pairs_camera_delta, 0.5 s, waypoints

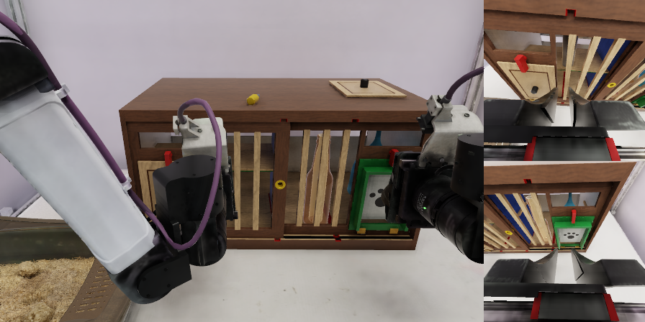R 245 50 515, 1 -31 95, 100 0 -1, 30. L -54 47 564, -5 -43 90, 100 -7 2, 25. Camera 425, 0 -92 -40

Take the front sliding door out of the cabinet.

R: position x=-1 y=-3 z=-1 rotation rx=+0.6 ry=-0.2 rz=+0.1 grip=-1 | L: position x=+8 y=+11 z=+22 rotation rx=-1.7 ry=+1.3 rz=+4.2 grip=+1
